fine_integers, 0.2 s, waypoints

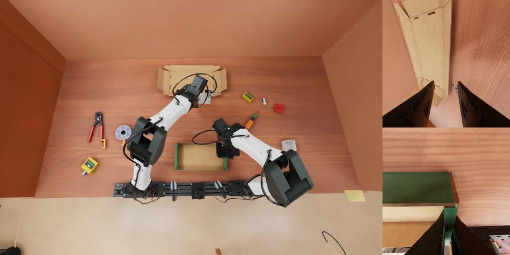R 153 -142 27, -23 -2 -97, -2 -100 3, 8. L 463 23 80, 54 0 -84, -84 2 -54, 41. Camera 39 25 878, 30 0 -95, -1 -100 0
15306,-14228,2740,30955,-415,-3608,812,46290,2282,7992,-18717,19200,-5535,4139

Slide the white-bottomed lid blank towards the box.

13776,-14185,2317,30972,116,-4215,0,46482,2112,8379,-18787,19106,-5681,4204
